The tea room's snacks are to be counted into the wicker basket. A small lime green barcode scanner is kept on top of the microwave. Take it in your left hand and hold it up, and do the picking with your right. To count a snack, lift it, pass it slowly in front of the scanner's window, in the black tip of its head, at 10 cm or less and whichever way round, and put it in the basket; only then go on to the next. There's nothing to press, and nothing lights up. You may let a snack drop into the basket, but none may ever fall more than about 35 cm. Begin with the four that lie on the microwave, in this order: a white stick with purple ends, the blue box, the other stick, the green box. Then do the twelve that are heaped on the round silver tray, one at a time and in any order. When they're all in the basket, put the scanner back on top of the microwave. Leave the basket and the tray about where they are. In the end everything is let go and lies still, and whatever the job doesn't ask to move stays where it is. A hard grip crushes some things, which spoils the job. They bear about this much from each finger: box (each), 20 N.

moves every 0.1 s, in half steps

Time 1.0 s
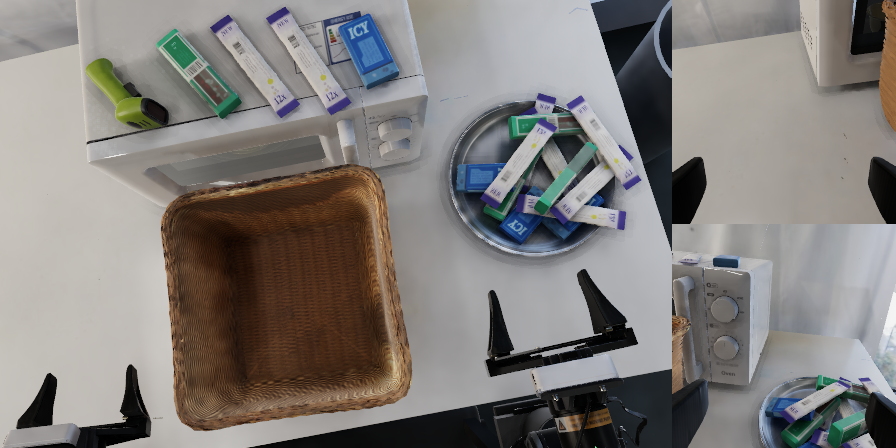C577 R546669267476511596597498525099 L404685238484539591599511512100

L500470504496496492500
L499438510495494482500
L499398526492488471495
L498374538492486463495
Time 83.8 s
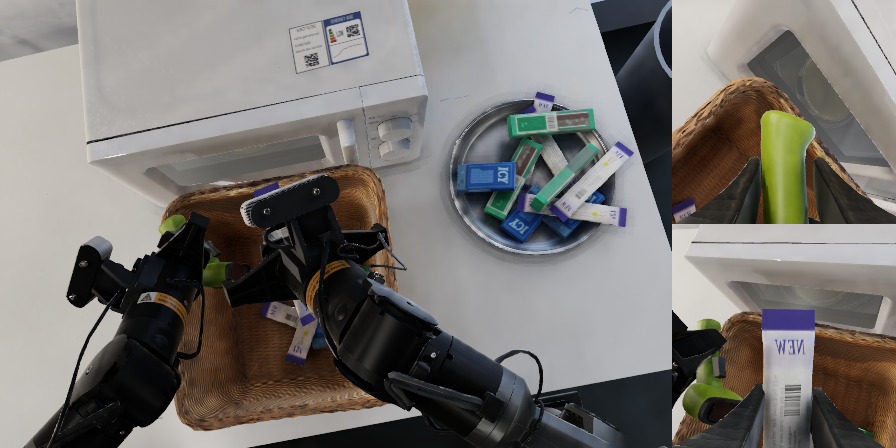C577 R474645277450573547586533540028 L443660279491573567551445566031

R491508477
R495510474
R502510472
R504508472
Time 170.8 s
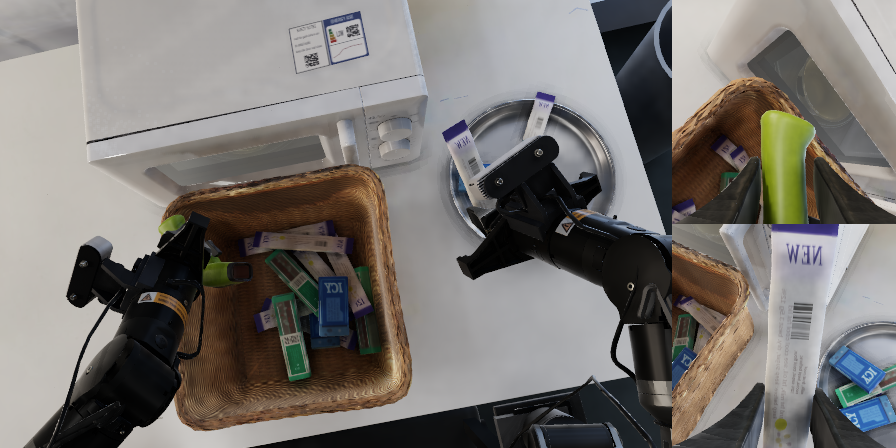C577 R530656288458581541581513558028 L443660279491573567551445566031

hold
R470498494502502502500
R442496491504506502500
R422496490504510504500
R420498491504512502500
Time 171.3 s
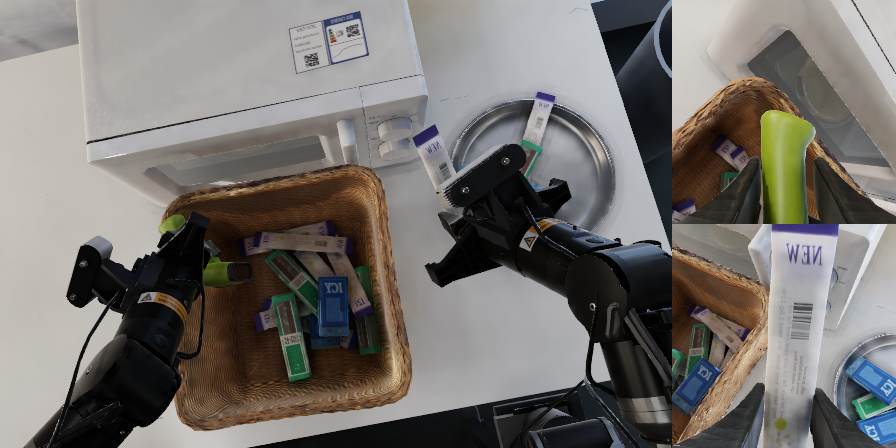C577 R520655286456580542581514557028 L443660279491573567551445566031

R420500491504514502500
R420500493506514502500
R420496495506514502500
R416496499508514502500
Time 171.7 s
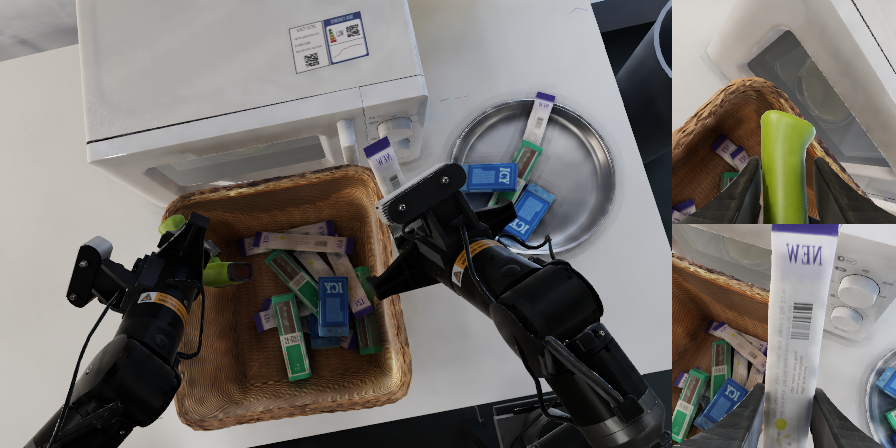C577 R506654282458578545584515553028 L443660279491573567551445566031

R414496501506512502500
R414498497508512504500
R412496493508512504500
R412496491508512504500
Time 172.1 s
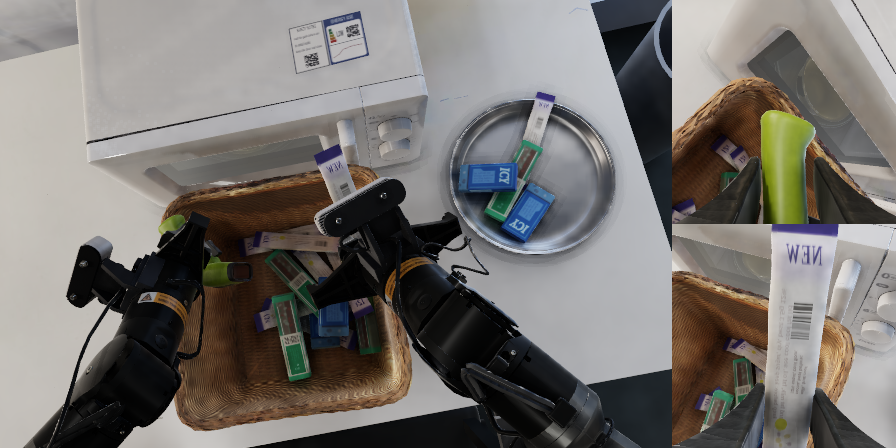C577 R492653280459577550586515548028 L443660279491573567551445566031

R417498479508512504500
R424500466508512504500
R430504456508512502500
R450504459508512500500
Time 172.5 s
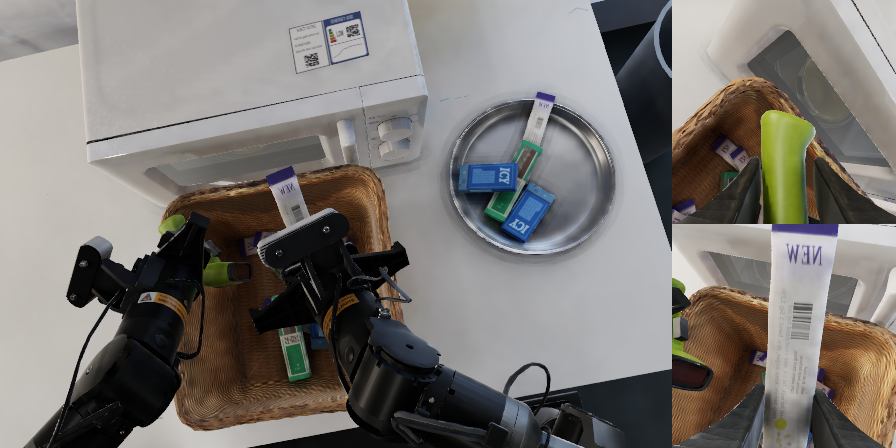C577 R479652273459574554588517544028 L443660279491573567551445566031

R466504466506510500500
R482504471506506498500
R489506475504504498500
R495506476
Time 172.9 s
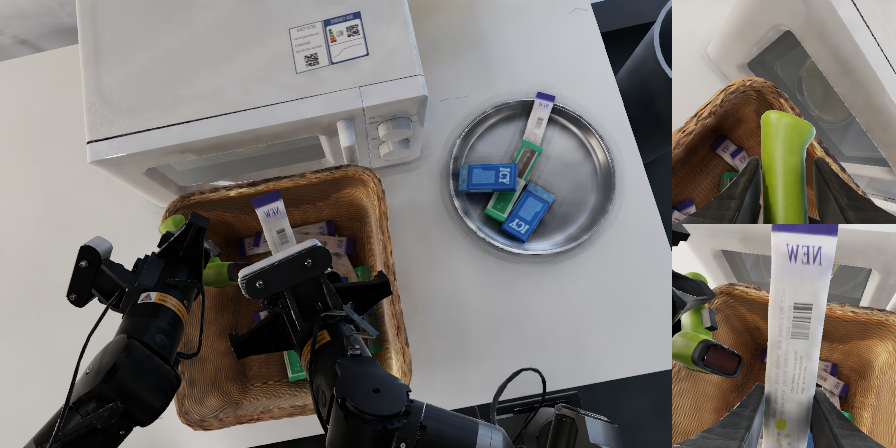C577 R476652268460572556589518541028 L443660279491573567551445566031

R497506476
R499506474
R501506474
R503506474
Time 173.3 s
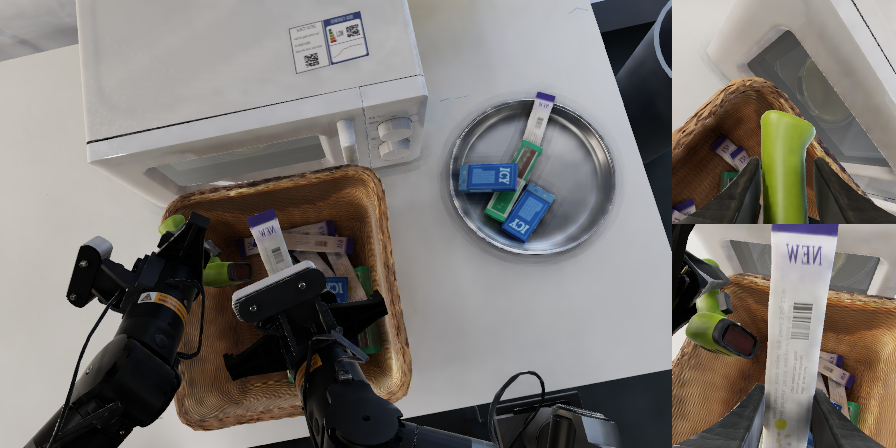C577 R475652262460573556589517541028 L443660279491573567551445566031

R503506474
R517532477
R531556478
R531554484
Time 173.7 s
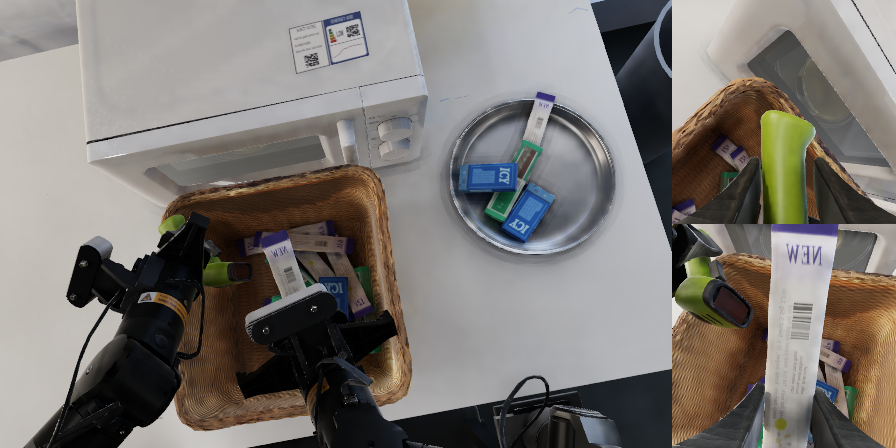C577 R479658258462574556590516540028 L443660279491573567551445566031

R515532491504498500516
R500508498506496502516
R496500500506496502509
R496502500
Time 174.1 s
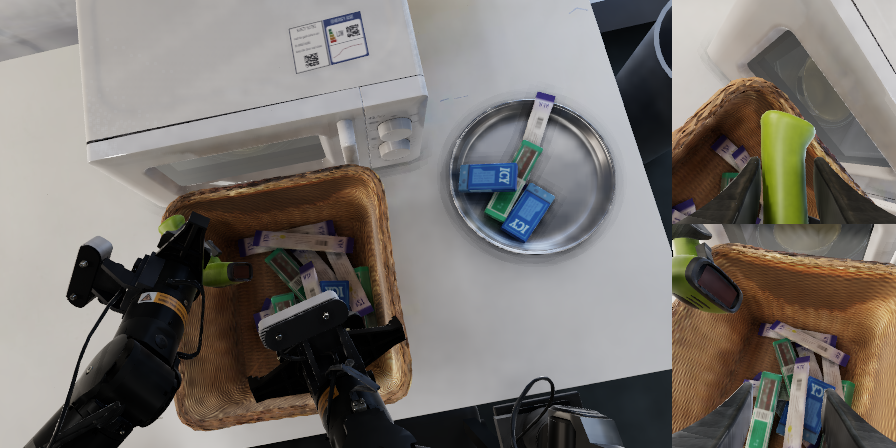C577 R480660257462573557590516540043 L443660279491573567551445566031

R498502500
R498504500
R521504519502488494531
R544506537499480488532
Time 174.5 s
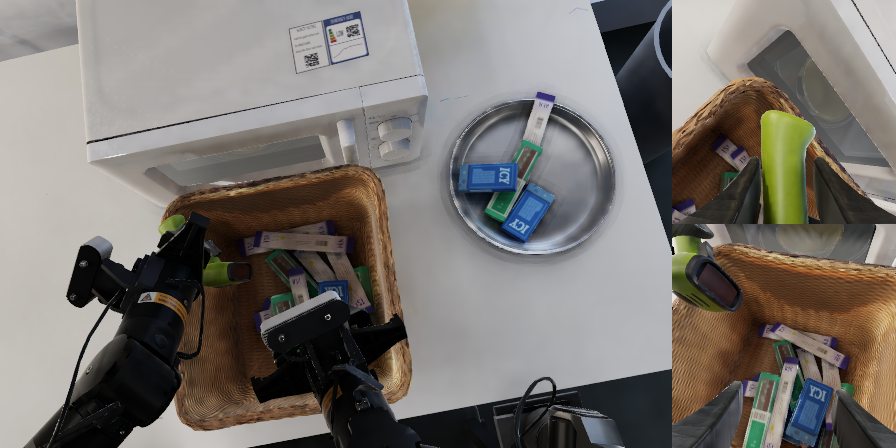C577 R480660258461572557589515542056 L443660279491573567551445566031

R559508549497474482518
R565512550495472480500
R565516548493470480500
R560514543493470482500
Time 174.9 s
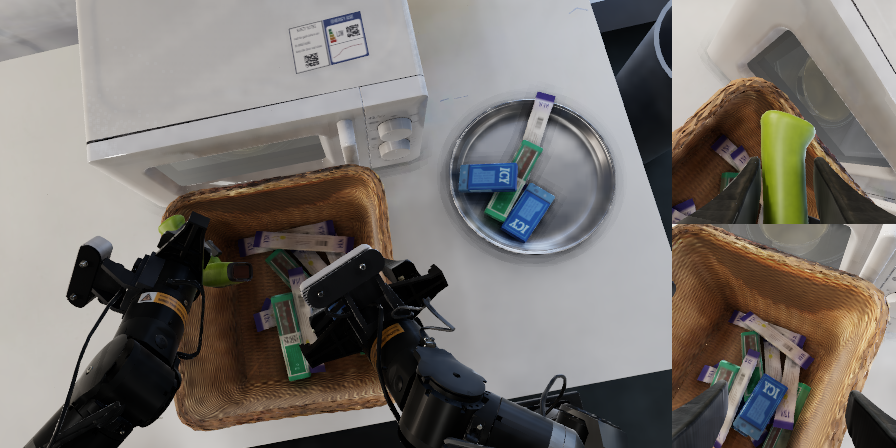C577 R493662268462578549583506555074 L443660279491573567551445566031

R558516543493470482500
R558518543495468482500
R554518541495470484500
R554520543495470484500
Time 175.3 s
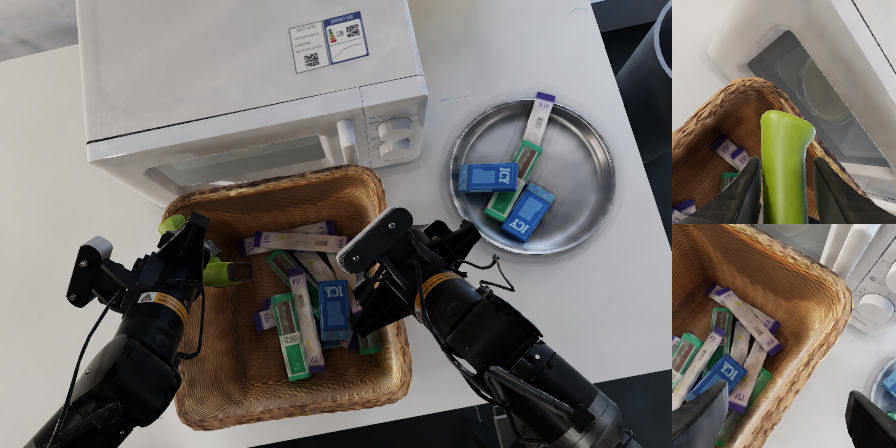C577 R504664276463583542574499567074 L443660279491573567551445566031

R558524543493470484500
R556526541491470483500
R554528543491470483500
R554530545491470483500
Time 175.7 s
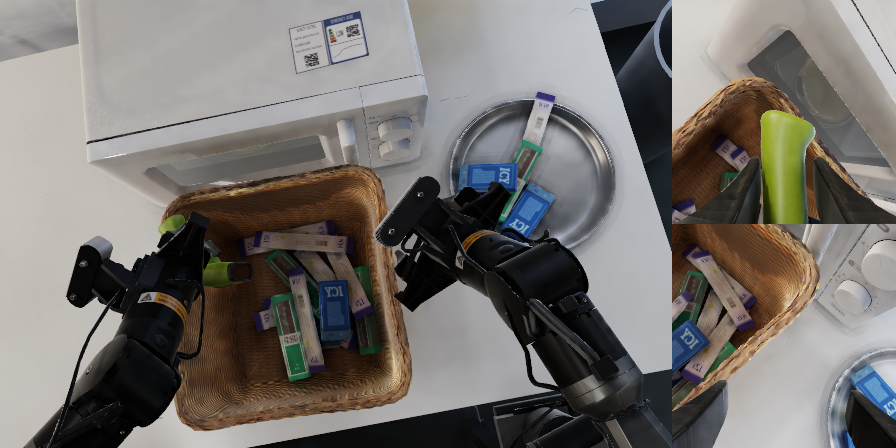C577 R515668284467588534563493577074 L443660279491573567551445566031

R550530545491472483500
R550532545491470483500
R553534547491470483500
R552534543493472486500
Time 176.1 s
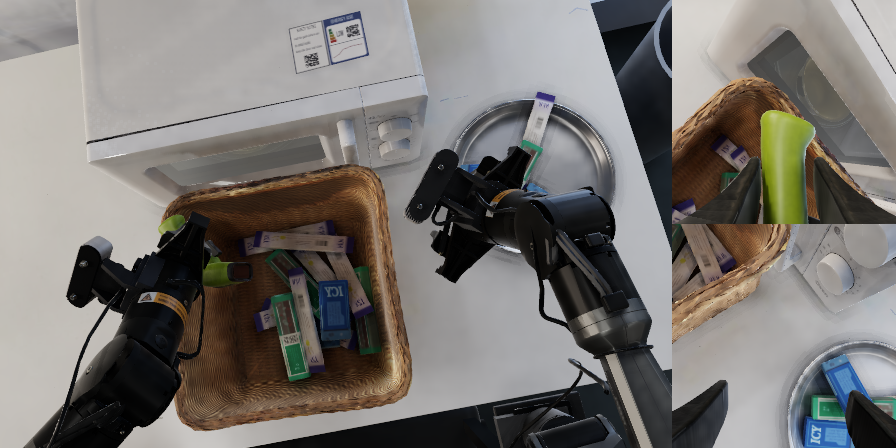C577 R524673292472592527549490586074 L443660279491573567551445566031

R552538543493472486500
R552540545491472485500
R552542545491472485500
R556544545491472483500
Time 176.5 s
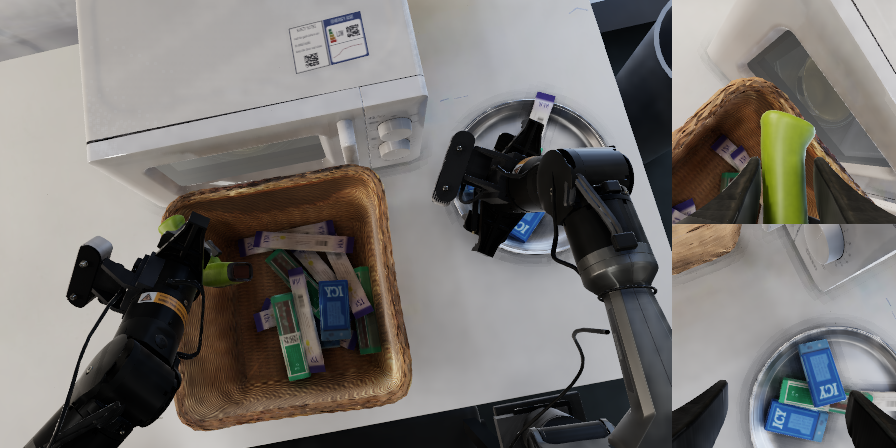C577 R532679298477595521537489592074 L443660279491573567551445566031

R558546545491470483500
R556544543493472484500
R540532530493480488500
R535528524495484490500
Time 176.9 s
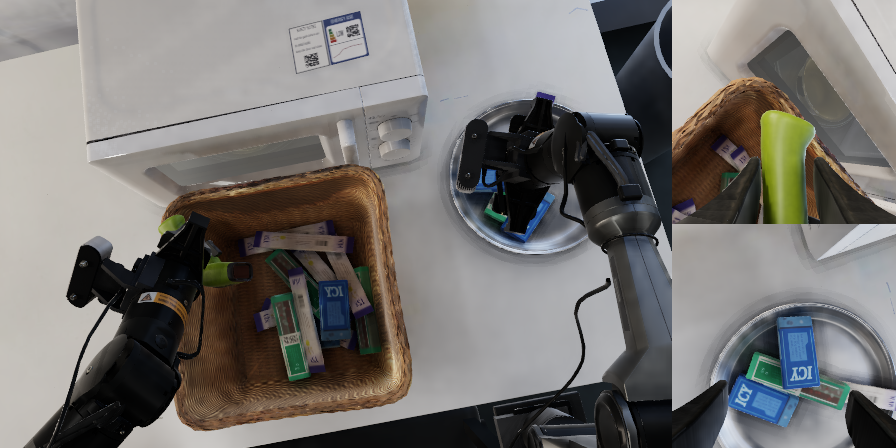C577 R541685306484597516521488597074 L443660279491573567551445566031

R529524522494486492500
R529524520494486494500
R525522517494488494500
R521518513494490496500
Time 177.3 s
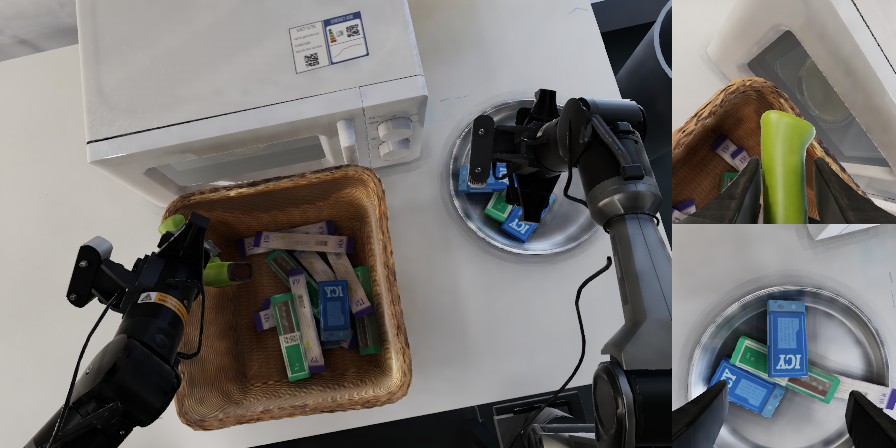C577 R546688310487598514513488598074 L443660279491573567551445566031

R517516511494492496500
R516514509494494498500
R516514509494494498500
R516514509494494498500
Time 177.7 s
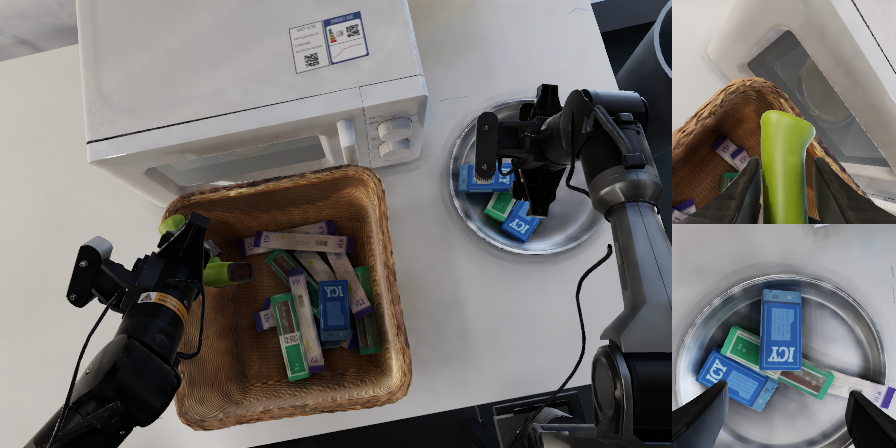C577 R548690312489598513510488599074 L443660279491573567551445566031

R514514507494494498500
R510512503494496498500
R506508500
R504506498
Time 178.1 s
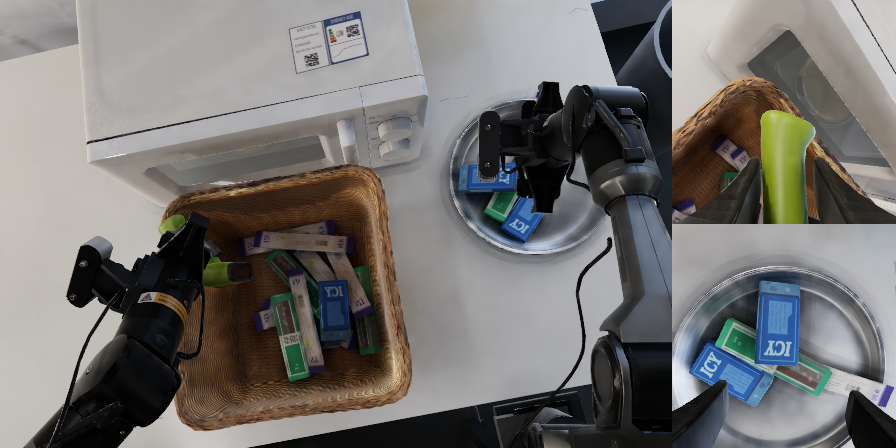C577 R549691313490599512507488599074 L443660279491573567551445566031

R502506498
R502506498
R502506498
R500504498
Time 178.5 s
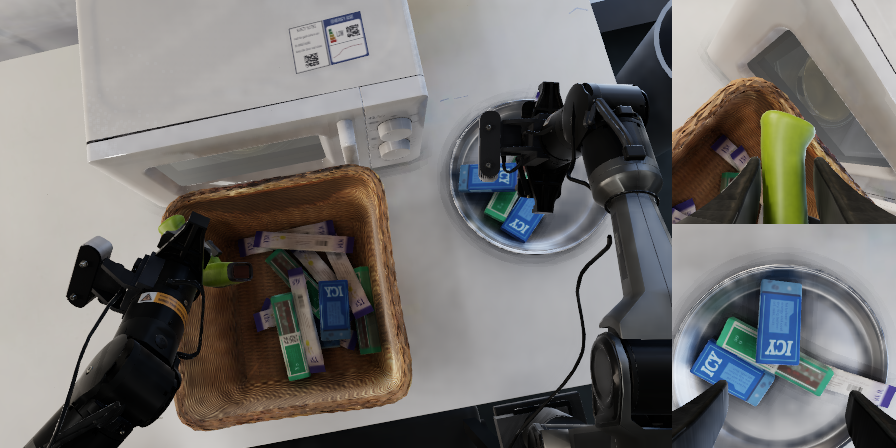C577 R549691313490599511507489599074 L443660279491573567551445566031

hold
hold
hold
hold
R488528501496500498495
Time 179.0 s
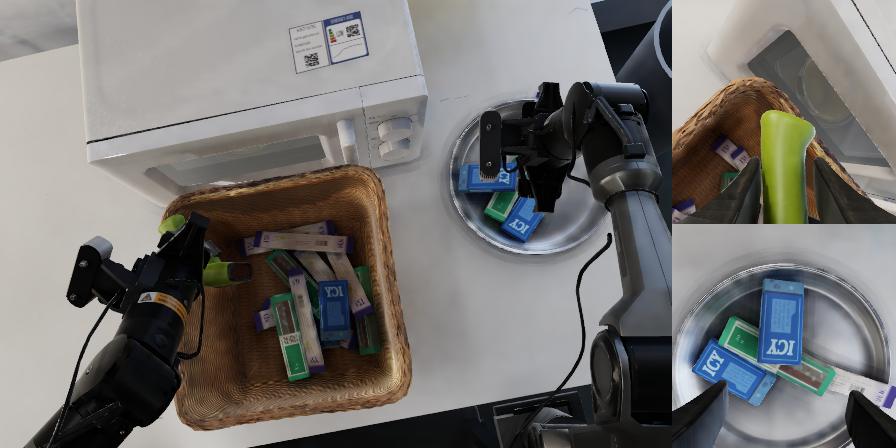C577 R550692312490599510507490599074 L443660279491573567551445566031

R476556501490502495495
R472564500490502495494
R468574500490502495494
R470580502492502496494
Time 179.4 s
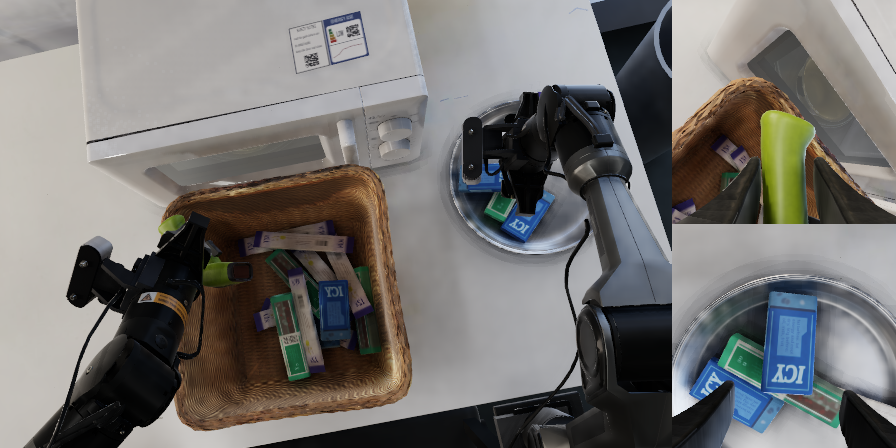C577 R546702312492600503507498600065 L443660279491573567551445566031

R476572501494502496495
R484560499
R490552499
R492542502
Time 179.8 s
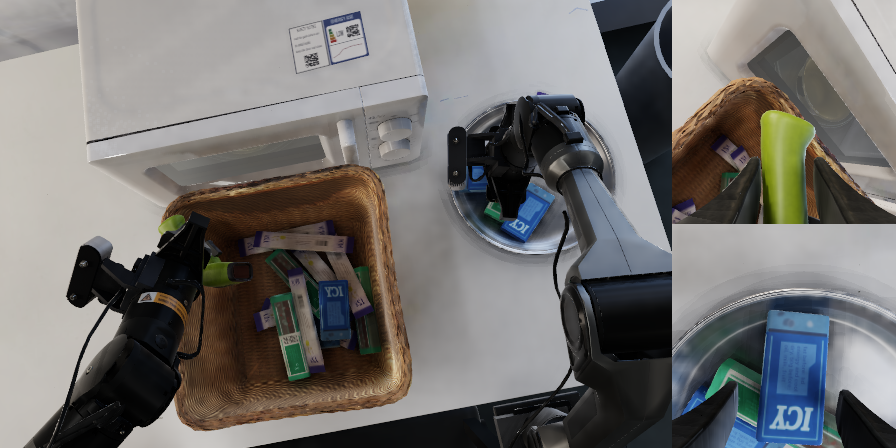C577 R543711312493600500507500600062 L443660279491573567551445566031

R494538500
R494524498502500498495
R496514498502500498495
R496508498502500500494
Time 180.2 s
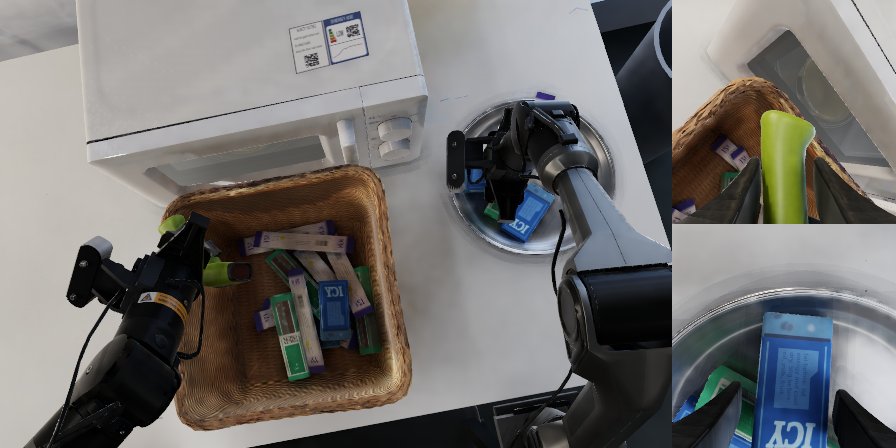C577 R543714313494600501508500600056 L443660279491573567551445566031

R496506498500500500494
R496506498500500500494
R496506498500500498494
R496504498500500500494
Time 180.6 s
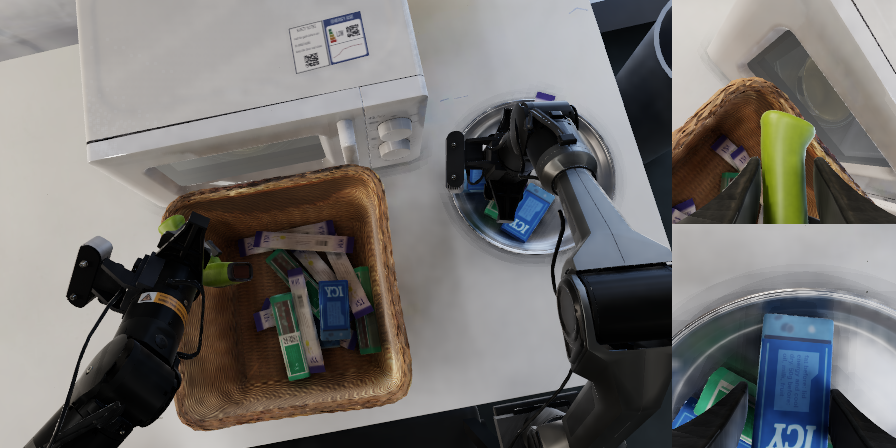C577 R543715313494600501507500600048 L443660279491573567551445566031

R498502498500500500494
R500502498500500500494
hold
hold
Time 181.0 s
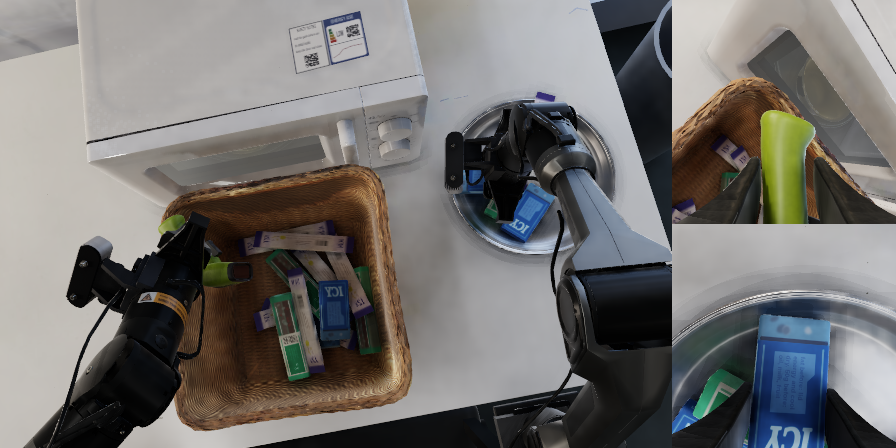C577 R543715313494600501507499600044 L443660279491573567551445566031

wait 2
R500486498
R500470498
R502448500500500500495
R502426502502500500507
R496396502506504504500
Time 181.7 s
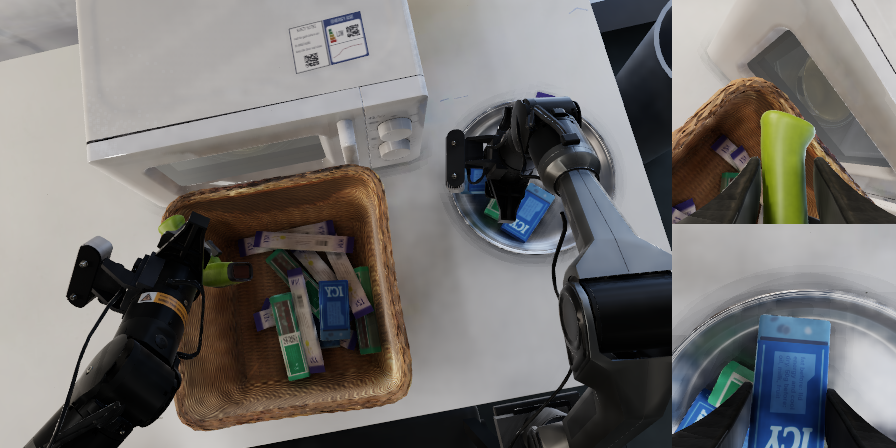C577 R543710311494600500507501600043 L443660279491573567551445566031

R492378498509508511500
R483374483513514521500
R476378473516522531500
R472384466518526537500
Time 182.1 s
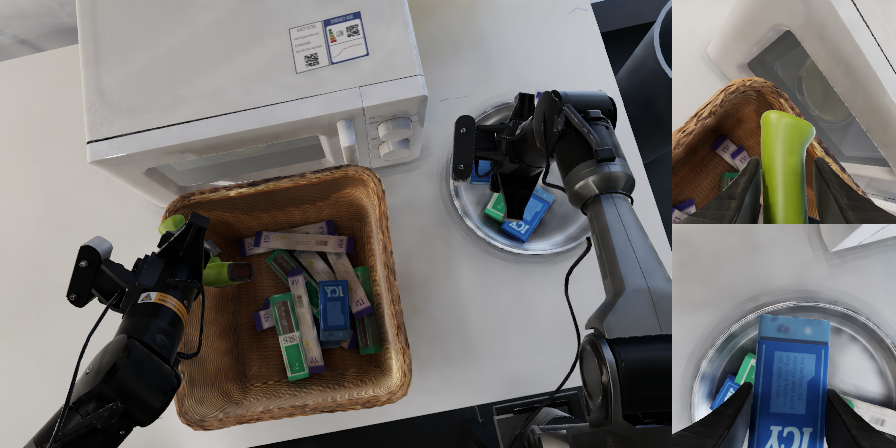C577 R540692309484598508515494599043 L443660279491573567551445566031

R470390460516526541500
R468392458516526541500
R468390458518526541500
R466390458518526541500
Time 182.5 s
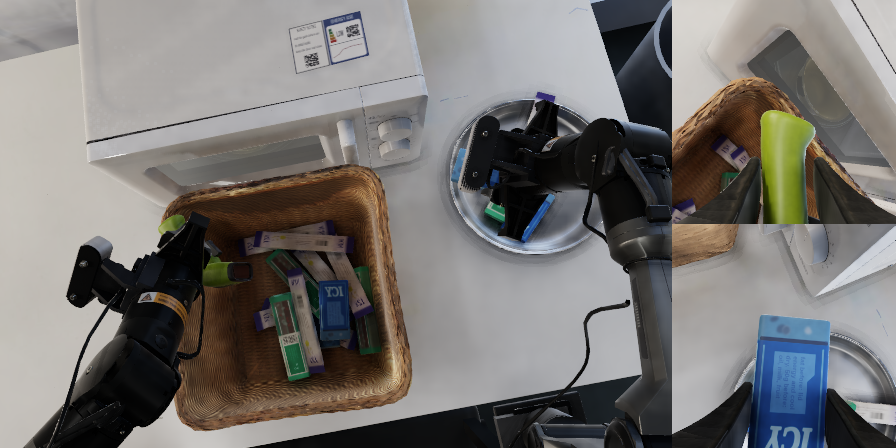C577 R536676302466592521530490595043 L443660279491573567551445566031

R468390458518526541500
R468390458518526541500
R468390458518526541500
R476422473512518529500
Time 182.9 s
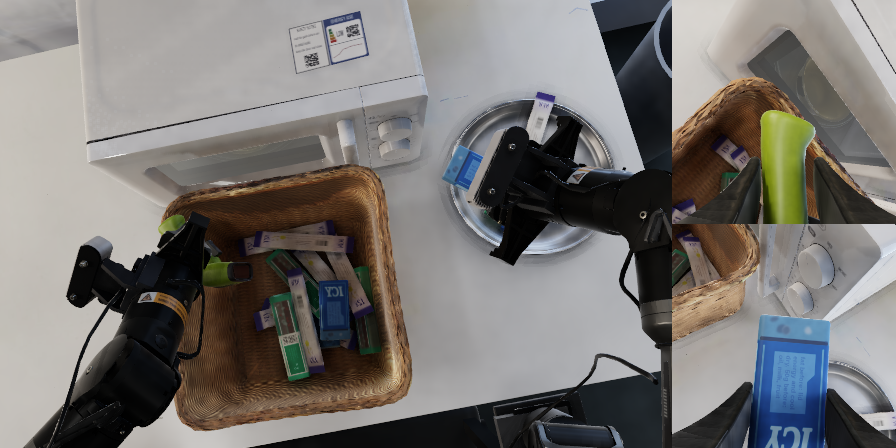C577 R531660296452581534545489588043 L443660279491573567551445566031

R485454485507508516500
R494478496504504508500
R498484498
R498484498
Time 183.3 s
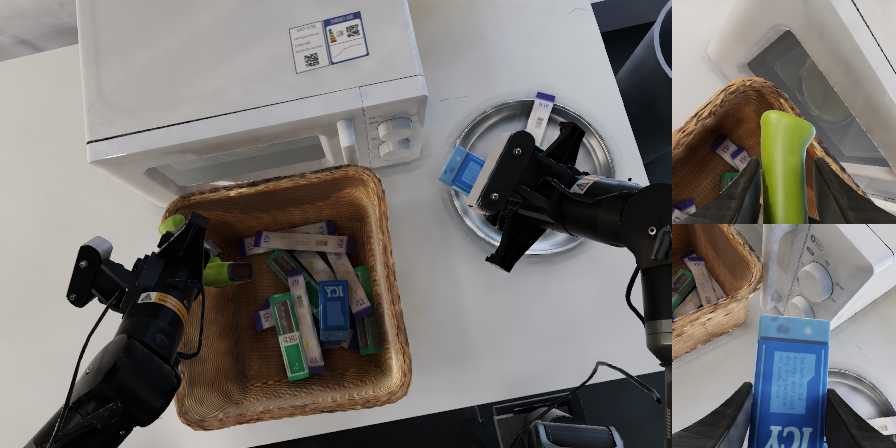C577 R530658295450579536548490587043 L443660279491573567551445566031

R498482498
R498486498
R498490498
R500492500
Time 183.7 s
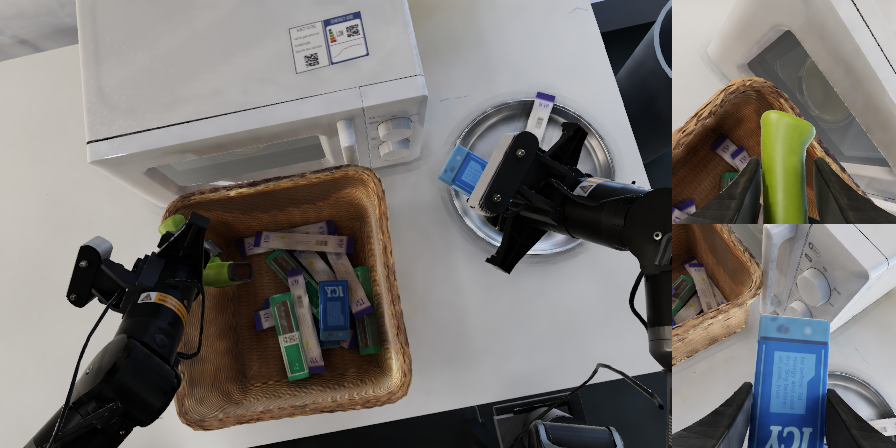C577 R530657294449578537549490587043 L443660279491573567551445566031

R500496500
hold
R500496502
hold
hold
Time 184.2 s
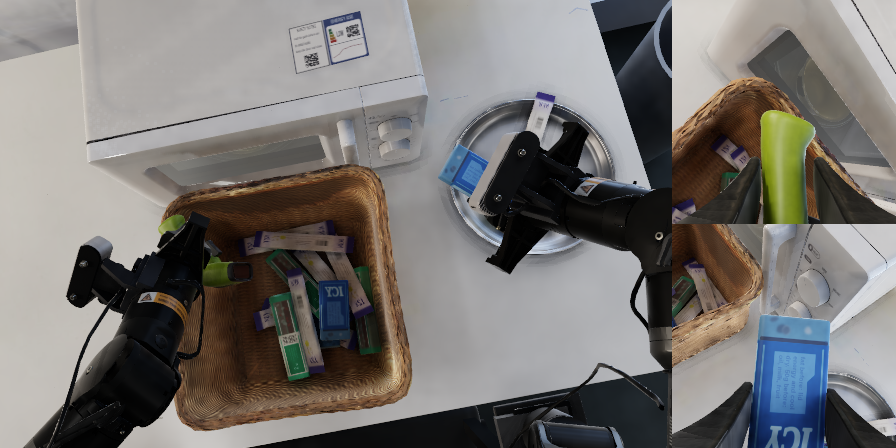C577 R530656294449577537549490587043 L443660279491573567551445566031

hold
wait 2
R470496492500506506500
R443492485499514512500
R423490482501520516500
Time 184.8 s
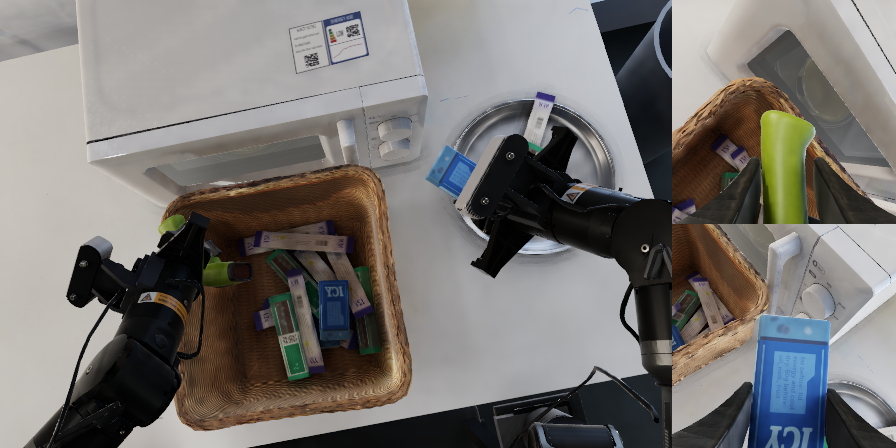C577 R524654292447575540552492585043 L443660279491573567551445566031

R419494481501524516500
R421496483501526516500
R425498484501526516500
R425496486501528516500
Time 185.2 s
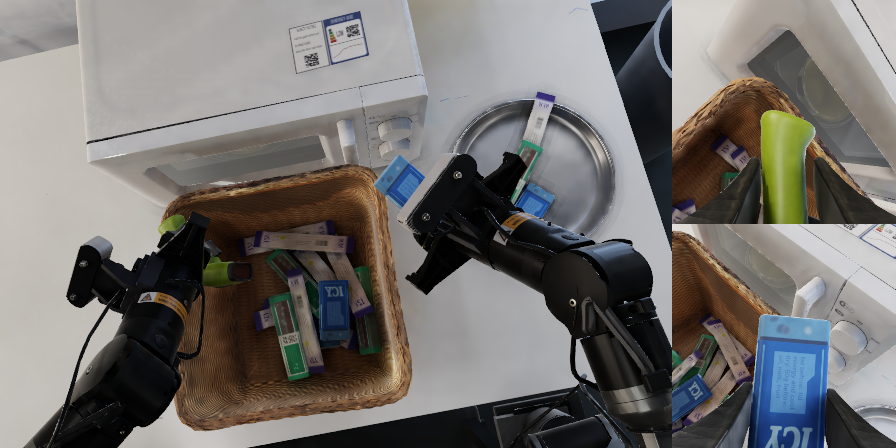C577 R510652288445570546563499578043 L443660279491573567551445566031

R425494486503528516500
R425492488503526514500
R425492488505526516500
R423492486507526516500
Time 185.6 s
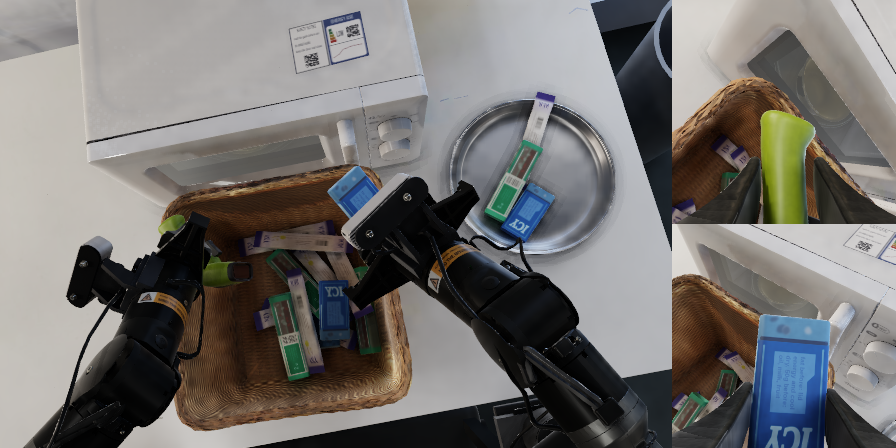C577 R496650284445565553573505568043 L443660279491573567551445566031

R421492487507526518500
R421498477505528518500
R422498470505528520500
R432496470507524518500
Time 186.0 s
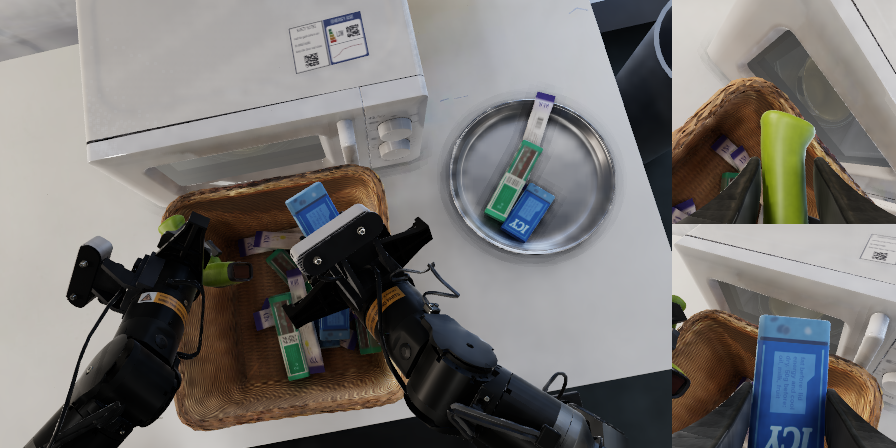C577 R484650278448558562582514556043 L443660279491573567551445566031

R444496467505524516500
R450498461507522514500
R466502466506516508500
R478502471506510504500
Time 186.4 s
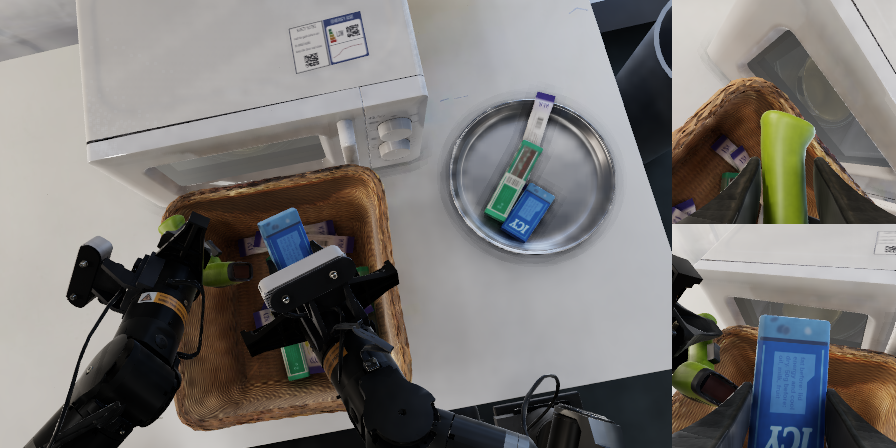C577 R477649271450553568586522546043 L443660279491573567551445566031

R489502475506502498500
R493502476506500496500
R493502476506498496500
R495502474506498496500
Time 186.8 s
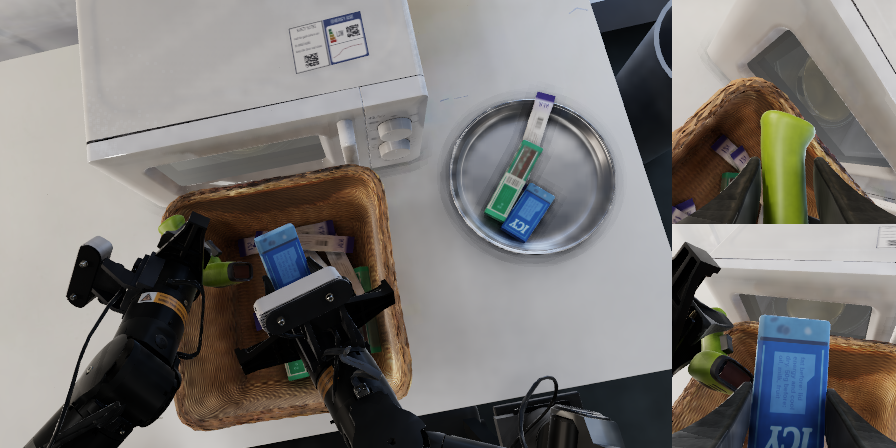C577 R476649268451553569587522545043 L443660279491573567551445566031

R497502474506498494500
R499502474506498494500
R505508476506500494500
R507514476506498496500
